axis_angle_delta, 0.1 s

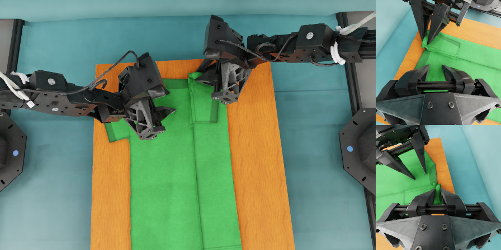R 164 -46 97, 9 70 -71, 99 -13 0, 11. L 106 31 89, 25 -66 -71, -94 -35 0, 38. Camera -148 -22 781, 28 1 -96, -1 -100 -1

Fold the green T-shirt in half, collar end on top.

right position: -0.4 0.2 -0.5; rotation: -0.54 0.63 0.56 0.2; gripper: 0.0
left position: 0.2 -0.2 0.1; rotation: 0.09 -1.00 -0.03 0.7; gripper: 3.9
